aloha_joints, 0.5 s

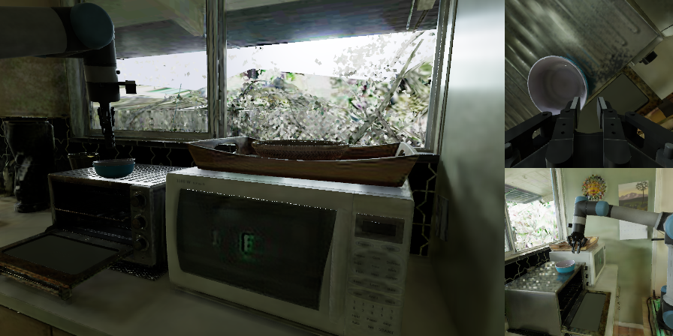R joints -185 -88 72 -82 -81 34, 537 127 371, 15 14 -98, -61 -77 -21, 22. Camera 32 -601 428, 86 48 -16, 49 -87 1
[-3.230, -1.539, 1.254, -1.432, -1.411, 0.598, 0.26]

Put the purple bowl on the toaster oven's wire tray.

[-3.209, -1.521, 1.282, -1.469, -1.430, 0.613, 0.26]
